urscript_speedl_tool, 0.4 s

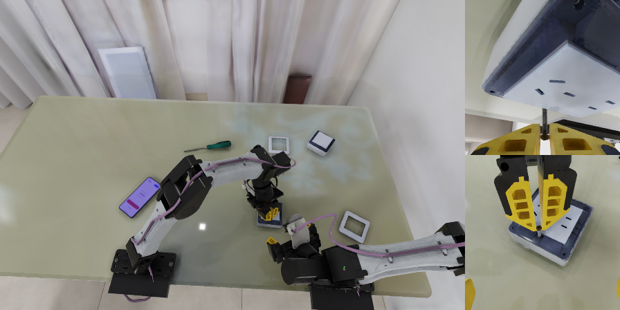R 165 787 215, -33 62 72, 91 0 42, 93. L 126 829 284, 25 83 -49, 86 4 51, 6. Camera 895, 0 84 54, 100 0 0

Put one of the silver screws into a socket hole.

speedl(in_tool([0.000, 0.000, 0.000, 0.00, 0.00, 0.00]), a=5) # right
rq_move(0) # right
speedl(in_tool([0.005, 0.001, 0.008, 0.00, 0.00, 0.00]), a=5) # left
rq_move(255) # left
